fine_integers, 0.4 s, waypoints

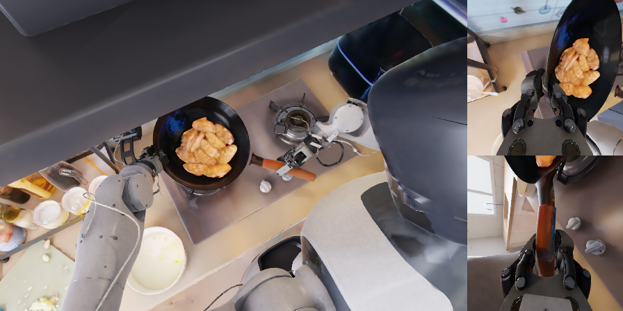R 288 5 150, -6 85 -53, 45 -45 -77, 32. L 487 309 213, 60 -38 -70, -30 -92 24, 6. Camera 86 281 968, 35 -20 -92, -49 -87 0
28753,511,14955,-20666,-5263,-2150,3231,48739,30895,21328,26063,-2905,9890,574

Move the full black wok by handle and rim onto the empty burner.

29997,2345,13617,-20519,-5460,-2204,0,49142,33158,20515,26303,-2707,10137,0
